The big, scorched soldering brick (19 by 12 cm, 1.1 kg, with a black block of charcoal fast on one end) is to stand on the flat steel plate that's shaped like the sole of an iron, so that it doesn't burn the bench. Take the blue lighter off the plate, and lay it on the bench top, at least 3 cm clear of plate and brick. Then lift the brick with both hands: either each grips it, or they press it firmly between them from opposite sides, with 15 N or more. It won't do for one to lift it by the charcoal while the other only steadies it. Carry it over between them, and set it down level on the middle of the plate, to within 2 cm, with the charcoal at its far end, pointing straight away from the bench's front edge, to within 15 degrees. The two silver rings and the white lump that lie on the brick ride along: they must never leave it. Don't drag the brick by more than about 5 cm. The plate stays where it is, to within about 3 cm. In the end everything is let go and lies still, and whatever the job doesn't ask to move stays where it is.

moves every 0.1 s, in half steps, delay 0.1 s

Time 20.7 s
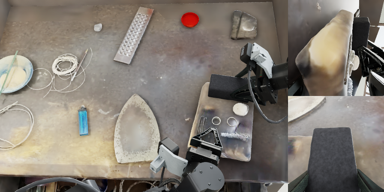C561 R535706369416553512525518595049 L520708334536538585513408536075

hold
R502496502
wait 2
L498508500500500500495
L500514500500500500495
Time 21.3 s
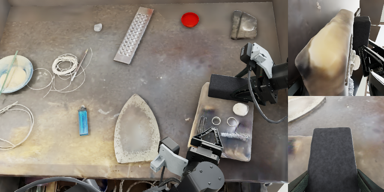C561 R536706369416553512525518595049 L520709334536539585514408536074

L500512500500500500490
L500504500500500498490
L500496500503500496490
L500494500503500496490
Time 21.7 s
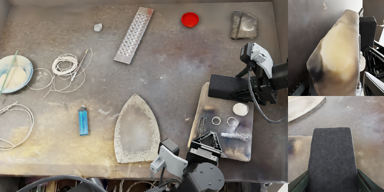C561 R536706369416553512525518595049 L520711334536540584515408537061

L498498500500500498490
L498500498500500500490
L498500498500500500490
L498500498500500500490
